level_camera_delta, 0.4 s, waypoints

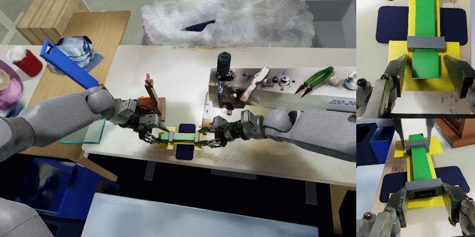R -64 823 333, -88 47 10, 11 0 99, 42. L -181 823 345, 57 82 -7, -10 -1 -99, 47. Camera 870, -15 88 45, 99 16 0

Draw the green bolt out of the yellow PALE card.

R500500500500500500458 L499500501500500500453
